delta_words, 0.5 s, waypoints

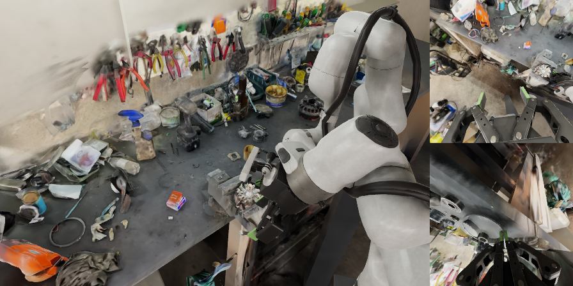R 195 965 897, -44 77 45, -20 40 -89, 6. L 100 599 442, -46 88 15, 29 -2 96, 87. Camera 997, 1 64 77, 100 -1 0

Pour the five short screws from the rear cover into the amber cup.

R left 1 down 4 tipaway 0 close 6 L open 1
